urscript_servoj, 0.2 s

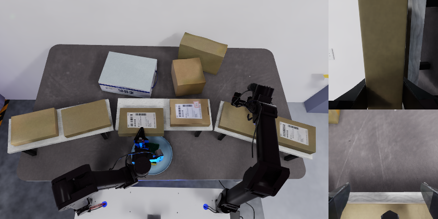R joints -15 97 84 -38 2 2, 440 -426 174, 58 -18 -80, -29 -96 0, 91. L joints -64 97 31 58 -64 84, 296 62 149, 100 2 -7, -7 1 -100, 35. Camera -13 0 1041, 42 -4 -91, 0 -100 4
servoj([-0.2555, 1.6877, 1.4593, -0.6607, 0.0277, 0.0277]) # right
rq_move(1) # right
servoj([-1.1134, 1.6914, 0.5490, 1.0085, -1.1234, 1.4649]) # left
rq_move(158) # left

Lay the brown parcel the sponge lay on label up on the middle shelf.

servoj([-0.2589, 1.7549, 1.4220, -0.5363, 0.0220, 0.0261]) # right
rq_move(0) # right
servoj([-1.1126, 1.7252, 0.5365, 1.0671, -1.1209, 1.4663]) # left
rq_move(176) # left
